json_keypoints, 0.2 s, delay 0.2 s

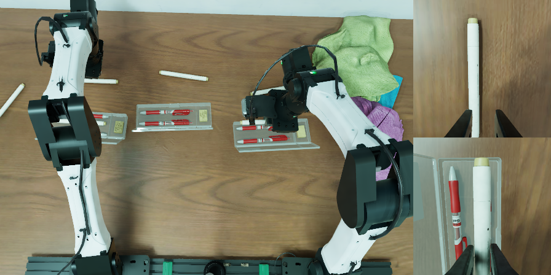R 370 -131 83, 6 27 -96, 100 6 7, 12. L 517 348 70, 13 24 -96, 99 -3 13, 18. Camera 37 40 930, 32 -2 -95, 1 -100 2
{"right": {"points": [363.8, -163.2, 198.5, 354.6, -132.2, 81.8, 386.4, -130.3, 84.2]}, "left": {"points": [501.5, 319.3, 185.3, 536.3, 347.7, 72.4, 498.5, 349.0, 67.5]}}

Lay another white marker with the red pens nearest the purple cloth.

{"right": {"points": [357.8, -161.5, 174.9, 349.2, -128.8, 59.3, 369.2, -127.1, 60.0]}, "left": {"points": [498.2, 321.8, 182.0, 529.9, 351.2, 68.6, 493.4, 352.5, 64.7]}}
